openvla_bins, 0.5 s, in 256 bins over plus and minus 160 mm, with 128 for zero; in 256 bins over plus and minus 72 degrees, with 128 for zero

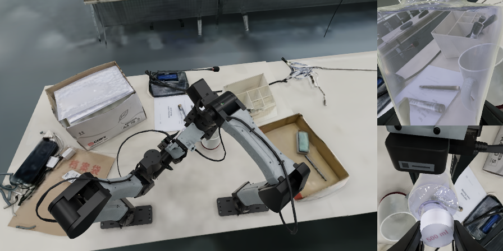R 13 15 776, -34 27 90, -76 -64 -9, 28. L -23 52 879, 60 -63 50, 70 71 6, 58. Camera 942, -2 -49 -87

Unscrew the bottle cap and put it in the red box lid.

143 121 102 128 131 135 0 128 128 128 128 128 128 45
